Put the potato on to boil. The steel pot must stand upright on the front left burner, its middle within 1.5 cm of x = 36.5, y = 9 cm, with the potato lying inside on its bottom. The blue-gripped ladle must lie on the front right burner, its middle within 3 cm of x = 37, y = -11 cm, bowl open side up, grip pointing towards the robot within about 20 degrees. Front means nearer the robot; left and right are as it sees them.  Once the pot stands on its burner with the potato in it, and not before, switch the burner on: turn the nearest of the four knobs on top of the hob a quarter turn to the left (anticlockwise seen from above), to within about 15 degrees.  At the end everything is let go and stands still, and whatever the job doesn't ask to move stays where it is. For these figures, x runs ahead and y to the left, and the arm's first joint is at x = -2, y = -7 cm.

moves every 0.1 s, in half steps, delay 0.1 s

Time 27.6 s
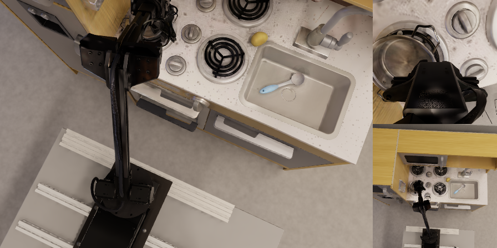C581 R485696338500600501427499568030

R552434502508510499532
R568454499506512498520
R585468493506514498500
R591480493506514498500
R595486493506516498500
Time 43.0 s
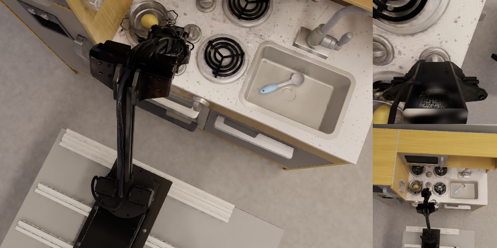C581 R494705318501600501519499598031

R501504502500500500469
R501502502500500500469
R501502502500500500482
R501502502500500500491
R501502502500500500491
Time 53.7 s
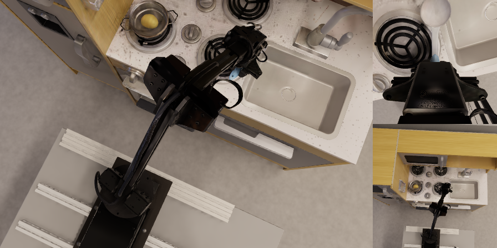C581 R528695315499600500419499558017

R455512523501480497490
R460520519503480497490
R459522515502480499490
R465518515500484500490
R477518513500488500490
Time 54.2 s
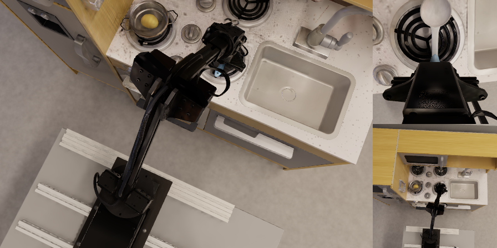C581 R521697318500600501413500549017

R484522510502492499490
R488524507
R487524505
R487522505500496500490
R489522504
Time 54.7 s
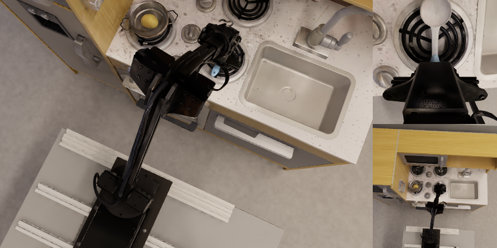C581 R520701318501600502412500547017

R489520504500494500490
R491514503
R491508505
R493506505
R493506505
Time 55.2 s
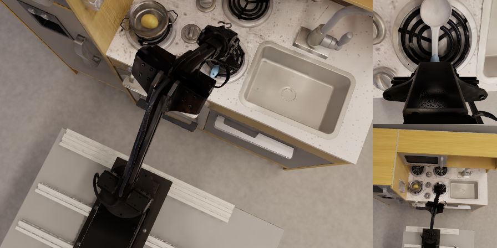C581 R520703318500600502411500545017

R493506505
R493506505
R495502504
hold
hold
hold
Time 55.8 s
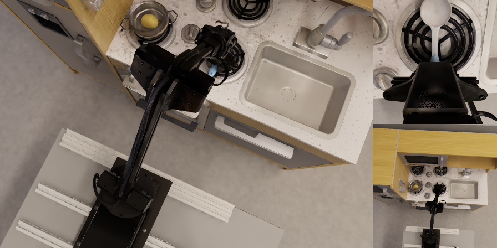C581 R519703319500600502410500544017

hold
R500500500500500500517
R500500500500502500517
R500500500500500500514
hold
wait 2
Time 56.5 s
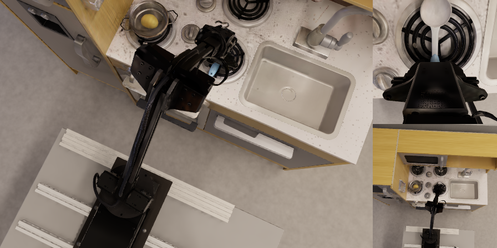C581 R519703319500600502410500544032

hold
R500474500
R500448500
R497432491
R493422479
R488430466
R486440462
R492462473
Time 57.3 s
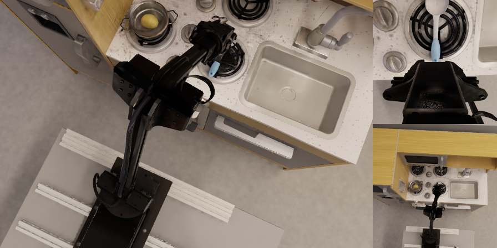C581 R515688314501600502410500544032

R500480489
R502492495
R500498494
R500498494
R502498493
R501498496
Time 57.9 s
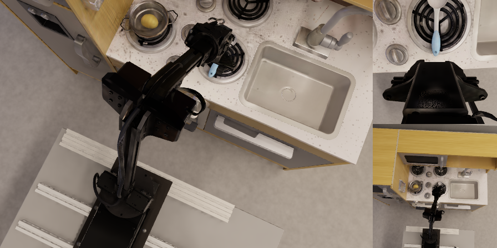C581 R515687313501600502410500543032

hold
hold
hold
hold
hold
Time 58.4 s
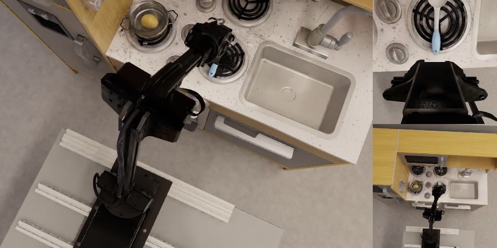C581 R515687313501600502410500543032

hold
hold
hold
hold
hold
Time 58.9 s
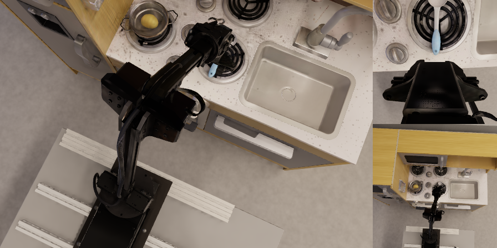C581 R515687313501600502410500543032

hold
hold
hold
hold
hold
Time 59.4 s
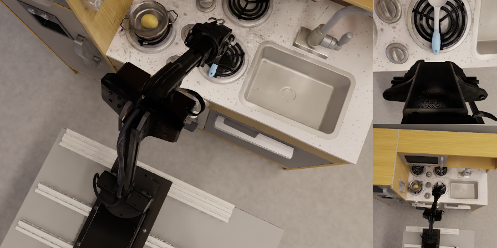C581 R515687313501600502410500543032

done
